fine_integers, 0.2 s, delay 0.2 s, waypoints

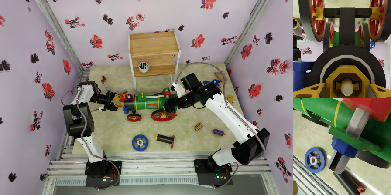R 264 -83 231, 16 52 -84, 47 -79 -40, 93. L 335 211 154, 2 -87 -48, 100 1 2, 39. Camera -129 44 961, 53 1 -85, -1 -100 -2
26390,-8313,23101,-25526,-5826,-3816,9300,33459,21053,15397,15649,15672,-9051,3928

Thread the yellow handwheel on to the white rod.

26392,-8317,23003,-25561,-5789,-3775,9300,33374,21256,15446,16211,13888,-6514,12
